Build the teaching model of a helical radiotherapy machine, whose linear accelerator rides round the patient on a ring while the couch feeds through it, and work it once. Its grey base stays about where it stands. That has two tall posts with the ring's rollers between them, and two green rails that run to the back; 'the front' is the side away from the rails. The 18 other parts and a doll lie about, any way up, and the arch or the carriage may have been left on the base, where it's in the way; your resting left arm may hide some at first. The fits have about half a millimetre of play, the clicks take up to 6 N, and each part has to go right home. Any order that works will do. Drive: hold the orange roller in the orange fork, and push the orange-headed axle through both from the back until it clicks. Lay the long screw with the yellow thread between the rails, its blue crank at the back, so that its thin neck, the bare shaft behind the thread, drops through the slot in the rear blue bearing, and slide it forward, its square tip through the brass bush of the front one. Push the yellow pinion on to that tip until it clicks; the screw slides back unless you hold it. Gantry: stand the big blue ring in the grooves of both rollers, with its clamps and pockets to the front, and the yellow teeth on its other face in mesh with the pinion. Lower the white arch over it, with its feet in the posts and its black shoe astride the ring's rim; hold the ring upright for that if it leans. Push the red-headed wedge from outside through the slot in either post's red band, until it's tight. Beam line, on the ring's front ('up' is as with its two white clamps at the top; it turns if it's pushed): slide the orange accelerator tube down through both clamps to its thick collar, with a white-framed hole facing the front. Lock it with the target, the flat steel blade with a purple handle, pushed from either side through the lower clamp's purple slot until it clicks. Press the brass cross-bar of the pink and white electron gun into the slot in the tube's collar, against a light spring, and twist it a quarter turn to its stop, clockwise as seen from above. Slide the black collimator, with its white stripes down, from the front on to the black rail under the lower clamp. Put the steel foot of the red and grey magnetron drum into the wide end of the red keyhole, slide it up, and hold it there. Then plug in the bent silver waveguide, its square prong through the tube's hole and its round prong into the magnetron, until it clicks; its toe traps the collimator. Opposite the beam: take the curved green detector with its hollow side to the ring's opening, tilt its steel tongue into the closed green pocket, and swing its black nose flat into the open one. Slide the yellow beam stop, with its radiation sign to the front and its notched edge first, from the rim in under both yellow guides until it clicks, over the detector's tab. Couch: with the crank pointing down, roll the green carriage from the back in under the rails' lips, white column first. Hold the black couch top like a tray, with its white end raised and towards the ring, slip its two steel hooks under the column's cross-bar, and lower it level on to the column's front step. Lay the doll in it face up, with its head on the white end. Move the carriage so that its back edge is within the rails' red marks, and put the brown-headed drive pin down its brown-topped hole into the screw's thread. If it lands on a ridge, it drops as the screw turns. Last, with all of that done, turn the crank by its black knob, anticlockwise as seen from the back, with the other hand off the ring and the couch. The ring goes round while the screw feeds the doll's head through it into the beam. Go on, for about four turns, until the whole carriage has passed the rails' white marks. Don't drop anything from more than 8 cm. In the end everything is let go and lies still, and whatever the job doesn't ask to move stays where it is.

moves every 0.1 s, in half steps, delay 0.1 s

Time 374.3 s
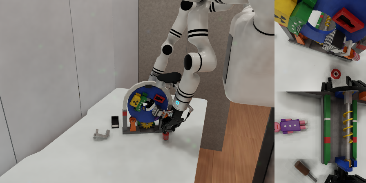C521 R509624505465594498406465493014e562496509 L534613437484592535590499544038e547486423

hold
L499512502501496502500
L497524505499494502500
L502530508
L500530508499498502500
L498528507
L500526506
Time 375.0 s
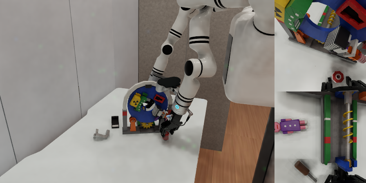C521 R509624505465594498406465493014e562496509 L533620439481592534588501547038e550490424

L499520504
L499516504
L500500500
L500500500
L503494497
